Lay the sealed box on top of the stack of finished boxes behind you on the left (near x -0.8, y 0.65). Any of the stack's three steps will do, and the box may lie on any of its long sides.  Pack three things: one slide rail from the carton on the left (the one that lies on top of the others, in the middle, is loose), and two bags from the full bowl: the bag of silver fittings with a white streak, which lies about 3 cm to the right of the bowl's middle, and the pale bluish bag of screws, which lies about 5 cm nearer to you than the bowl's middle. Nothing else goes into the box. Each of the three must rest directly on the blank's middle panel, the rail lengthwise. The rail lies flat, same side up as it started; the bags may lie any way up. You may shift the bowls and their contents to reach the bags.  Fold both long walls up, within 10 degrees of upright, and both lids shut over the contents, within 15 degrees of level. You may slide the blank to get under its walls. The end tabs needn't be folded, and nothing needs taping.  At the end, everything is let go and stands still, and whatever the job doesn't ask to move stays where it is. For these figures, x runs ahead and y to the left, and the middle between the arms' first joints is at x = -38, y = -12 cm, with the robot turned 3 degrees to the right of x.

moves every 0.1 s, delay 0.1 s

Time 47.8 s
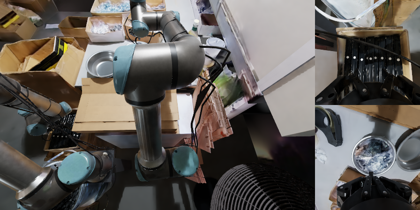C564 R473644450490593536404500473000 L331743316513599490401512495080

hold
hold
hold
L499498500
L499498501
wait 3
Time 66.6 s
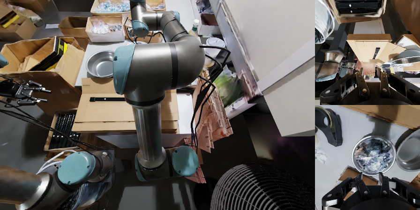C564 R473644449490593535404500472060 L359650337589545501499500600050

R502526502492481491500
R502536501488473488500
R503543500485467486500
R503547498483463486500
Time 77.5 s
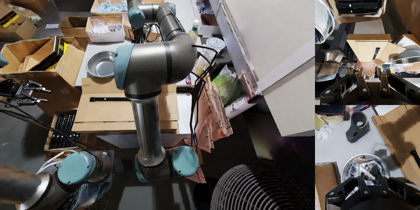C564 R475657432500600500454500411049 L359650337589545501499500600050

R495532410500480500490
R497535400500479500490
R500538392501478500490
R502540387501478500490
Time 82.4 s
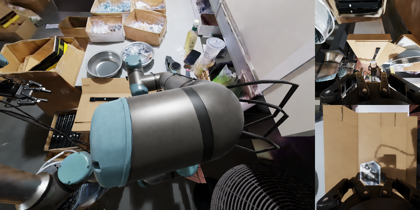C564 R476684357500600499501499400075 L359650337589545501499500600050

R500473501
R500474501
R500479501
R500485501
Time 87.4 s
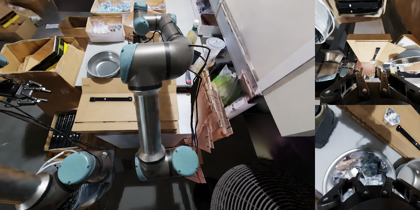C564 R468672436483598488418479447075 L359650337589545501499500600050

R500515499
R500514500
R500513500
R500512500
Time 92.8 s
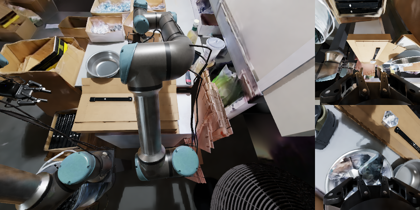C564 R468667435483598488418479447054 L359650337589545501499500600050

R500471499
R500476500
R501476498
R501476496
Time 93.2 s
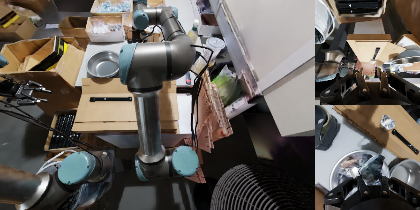C564 R468662435483598488418479447054 L359650337589545501499500600050

R501475493
R501474492
R501473491
R501473491
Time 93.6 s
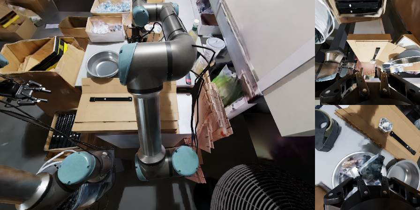C564 R468657433483598488418479447054 L359650337589545501499500600050

R501474491
R501478492
R501484495
R501489497
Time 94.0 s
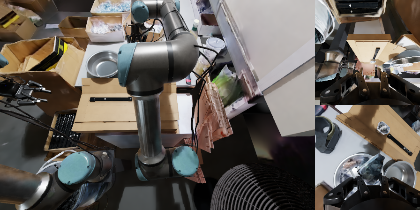C564 R468652431483598488418479447054 L359650337589545501499500600050

R500492499
R500495499
R500495500
R500496500
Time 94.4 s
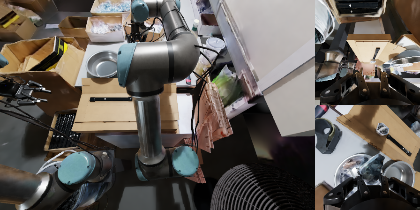C564 R468651431483598488418479447054 L359650337589545501499500600050

R500497500
hold
hold
hold
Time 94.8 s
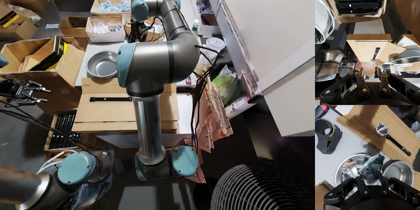C564 R468650431483598489418479447054 L359650337589545501499500600050

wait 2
R502502499500499500490
R506505494500496500490
R513509486500492500490
R522515475501486499490
R531521463501481499490
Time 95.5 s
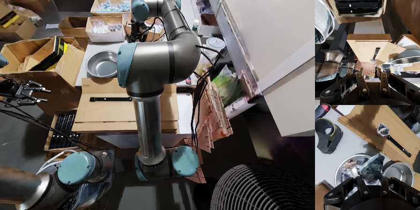C564 R470651429483598489420480443054 L359650337589545501499500600050

R538527450501475498490
R544532438501471498490
R548537427501467498490
R551541416501464498490
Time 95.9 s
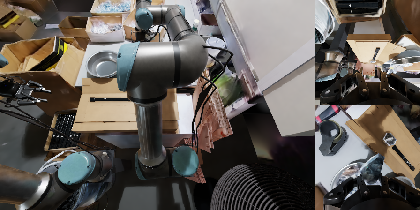C564 R479657417487598487434481427054 L359650337589545501499500600050

R551544407500462499490
R551546400500461499490
R548547395499461500490
R545547394498462500490
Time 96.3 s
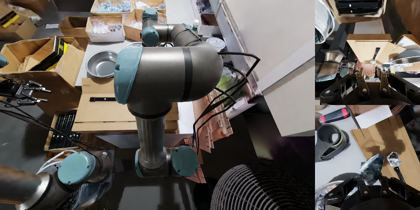C564 R491667395493598484460482410054 L359650337589545501499500600050

R540545396498465500490
R535542402497468500490
R529537412497472500490
R523530426497477500490
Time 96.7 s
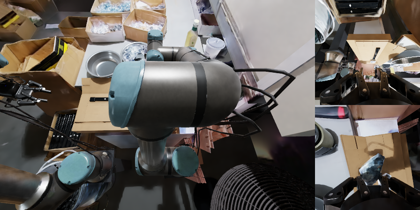C564 R500677371498598481487481403053 L359650337589545501499500600050

R516523445498483500490
R510515464499489500490
R506509479499494500490
R503505488499497500490
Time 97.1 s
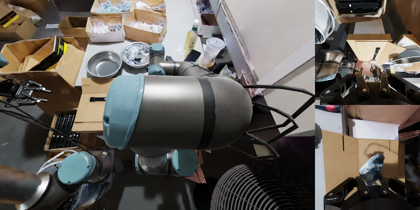C564 R503682359500598480500480402053 L359650337589545501499500600050

R502503494
R501502496
R501502497
R501502498
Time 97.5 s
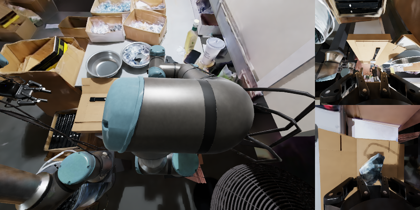C564 R504683357500598479501479402053 L359650337589545501499500600050

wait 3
R500502500
R500503500
R500504500
R500505500
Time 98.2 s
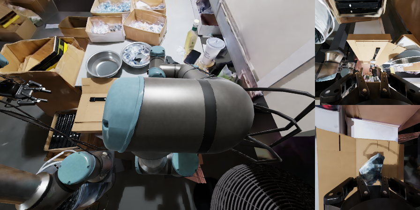C564 R504683357501598479501479402053 L359650337589545501499500600050

R499505501
R499505501
R499505501
R499505500
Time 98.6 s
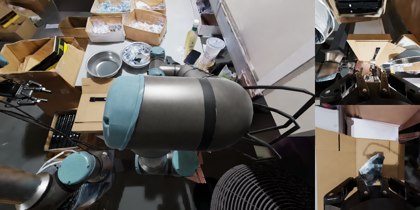C564 R504685357501598479501479402053 L359650337589545501499500600050

R499505500
R500505500
R500504500
R500504500
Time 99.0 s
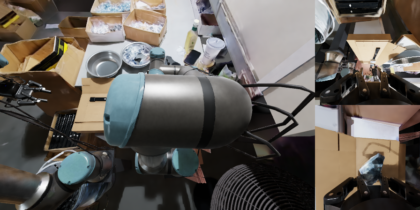C564 R504686357501598479501479402053 L359650337589545501499500600050

R499504500
R499504501
R499504501
R499503501
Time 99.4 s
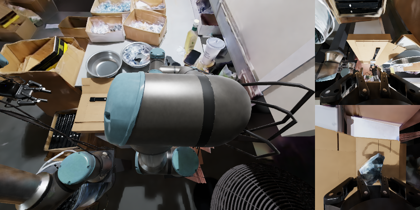C564 R504686357501598479501479402053 L359650337589545501499500600050

R499502500
hold
hold
R500501500500500500526
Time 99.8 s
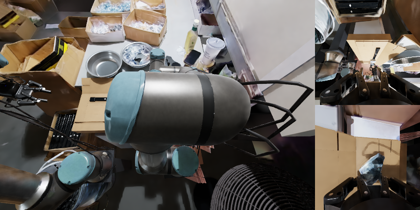C564 R504687357501598479501479402053 L359650337589545501499500600050

R500500500500500500526
R500500500500500500526
R500500500500500500526
R500494500500500500526
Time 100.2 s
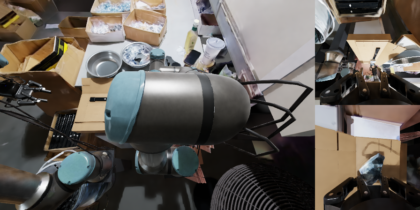C564 R504687357501598479501479402066 L359650337589545501499500600050

R500488500500500500513
R500482500
R500476502
R500474502
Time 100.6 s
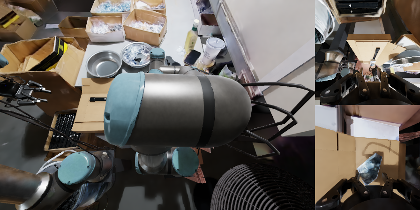C564 R504685356501598478501478402079 L359650337589545501499500600050

R500473502
R500473501
R500473501
R500479501
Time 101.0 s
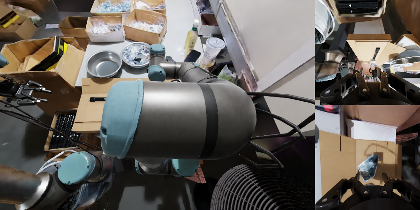C564 R504679357501598478501478402079 L359650337589545501499500600050

R500485501
R500491501
R500494501
R500496501
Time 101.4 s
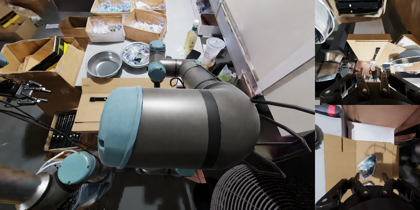C564 R504676357501598479501479402079 L359650337589545501499500600050

R500498501
hold
hold
hold
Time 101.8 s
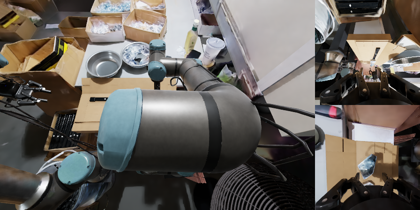C564 R504675357501598479501479402079 L359650337589545501499500600050

hold
hold
hold
hold
R500502499
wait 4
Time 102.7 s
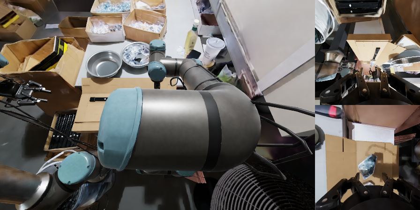C564 R504675357501598479501479402079 L359650337589545501499500600050

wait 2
R499499502501498501500
R496499507501494501500
R492499514502488502500
R486498523503481503500
R479498533504473505500
R472498541505465506500
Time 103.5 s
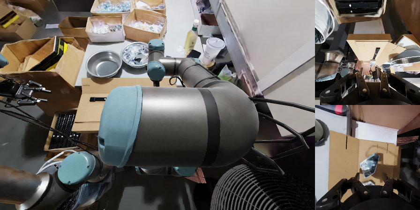C564 R502675360501598480513480403079 L359650337589545501499500600050

R465498547505458507500
R459499552506452507500
R452500555506448507500
R447501557507445507500
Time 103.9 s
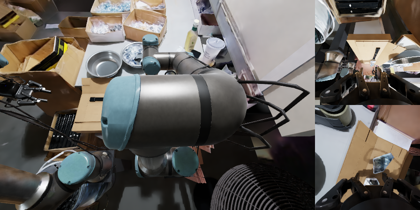C564 R493675371501599485547486413079 L359650337589545501499500600050

R442502556507443506500
R439503555507443506500
R437505551507444505500
R437506547507446505500
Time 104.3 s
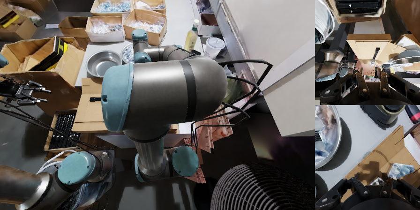C564 R480676385502600491582494443079 L359650337589545501499500600050

R439506542506449504500
R443506537506454503500
R449506531505460502500
R457505525504468502500
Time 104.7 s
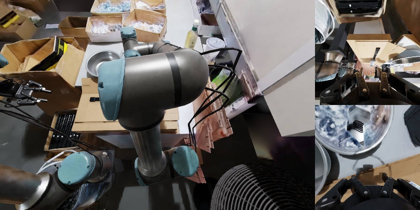C564 R466677394501600497598499481079 L359650337589545501499500600050

R468504518503476501500
R479502512502485501500
R488501507502491501500
R494500504501495501500
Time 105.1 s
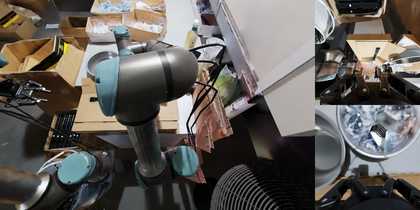C564 R459678398500600499600500498079 L359650337589545501499500600050

R497499503
R498499502
R499499501
hold
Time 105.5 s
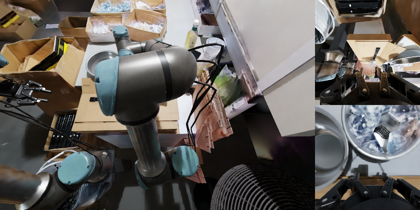C564 R458678399500600500600500502079 L359650337589545501499500600050

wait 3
R500506499
R500512498
R500518497
R500523496
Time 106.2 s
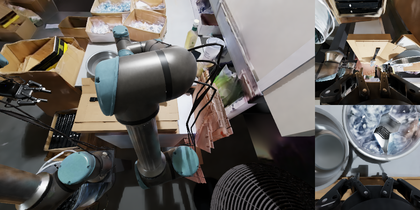C564 R458680399499600500600501502079 L359650337589545501499500600050

R500524495
R501519490
R501513485
R501508480
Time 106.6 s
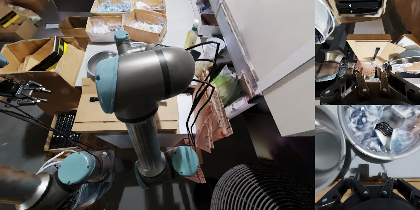C564 R458684398499600500600501502079 L359650337589545501499500600050

R501504481
R501501479
R501500478
R501500476
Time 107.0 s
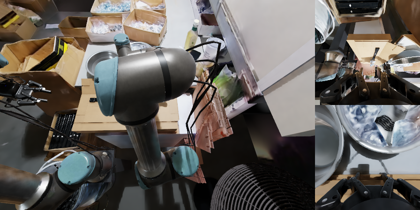C564 R458686393500600500600500502079 L359650337589545501499500600050

R501499479
R501499478
R501499477
R501499476
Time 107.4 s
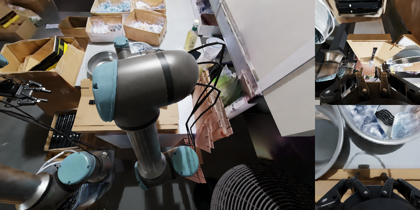C564 R458686388500600500600500502079 L359650337589545501499500600050

R501499478
R501499478
R501499477
R501499476
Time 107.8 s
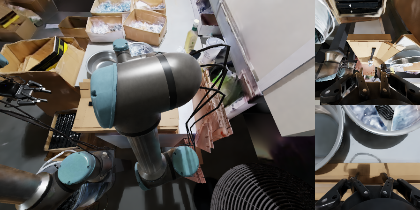C564 R458685383500600500600500502079 L359650337589545501499500600050

R501500479
R501500478
R501500478
R501499476
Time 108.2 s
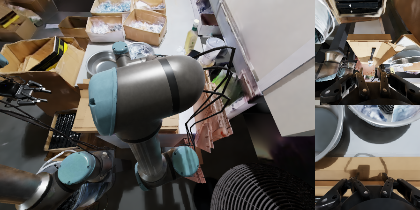C564 R458686378500600500600500502079 L359650337589545501499500600050

R500499479
R500499478
R501499478
R501500478500499499500
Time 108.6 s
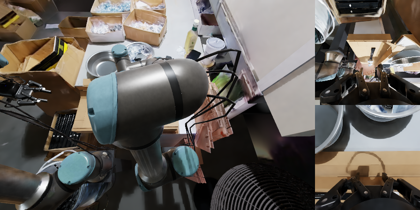C564 R458685373499600500600501502079 L359650337589545501499500600050

R501500479
R501500484
R501500485
R501500485
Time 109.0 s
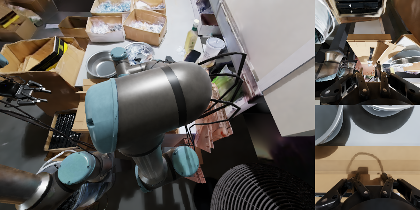C564 R458685369500600500600500502079 L359650337589545501499500600050

R501500485
R501500485
R501500486
R501500486
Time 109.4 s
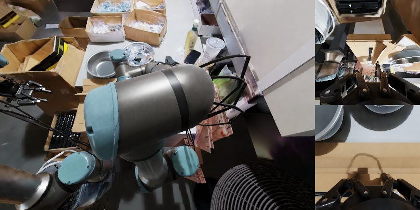C564 R458685366500600500600500503079 L359650337589545501499500600050

R501501487
R501501490
R501497488502500500500
R501493486504500500500
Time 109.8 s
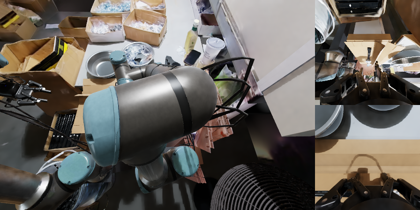C564 R458685363500600500600500503079 L359650337589545501499500600050

R501489484506500500500
R501489487505500500500
R501492490503500500500
R501495494
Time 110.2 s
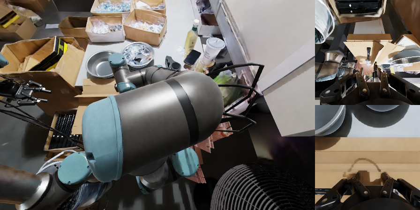C564 R458683360500600504600500503079 L359650337589545501499500600050

R501497496
R501499498
R501499498
hold
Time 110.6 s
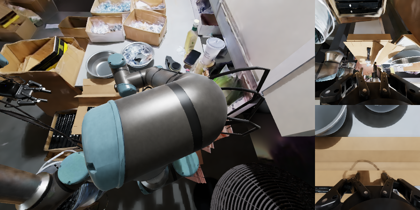C564 R458682359500600505600500503079 L359650337589545501499500600050

hold
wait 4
R500498496504500500500
R500496492507499501500
R500495487509499501500
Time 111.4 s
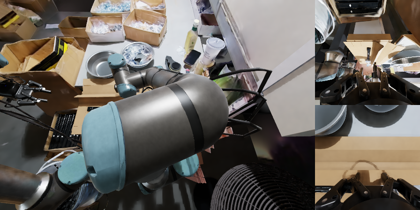C564 R458682359500600506600500503079 L359650337589545501499500600050

R500494482510500501500
R500494479510500501500
R500495483508500500500
R500497482508500500500
